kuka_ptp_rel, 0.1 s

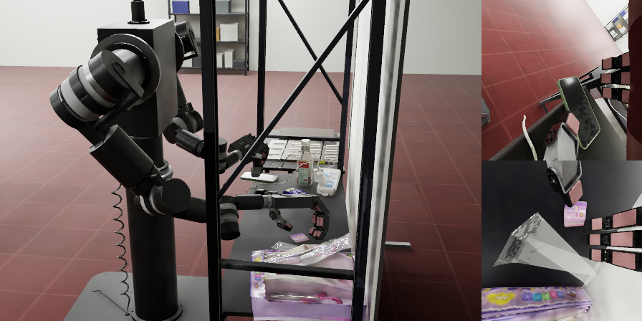R joints 127 -101 -142 -31 66 -26 -55, 544 -41 33, 25 75 -61, 88 -44 -17, 65, tips -26 91 161, -17 156 182, -24 180 158, -21 199 131. L joints 72 91 131 68 81 -102 105, 342 485 54, 76 23 -60, 30 -95 1, 93, tips -28 -95 160, 10 -193 196, 2 -216 170, 2 -234 140. Camera 518 -1775 925, -10 93 -34, 99 10 0

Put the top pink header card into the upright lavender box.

R: PTP_REL {A1 -0.03, A2 -0.06, A3 0.00, A4 0.17, A5 -0.02, A6 -0.18, A7 0.15}
R: GRIP(63.7)
L: GRIP(92.2)
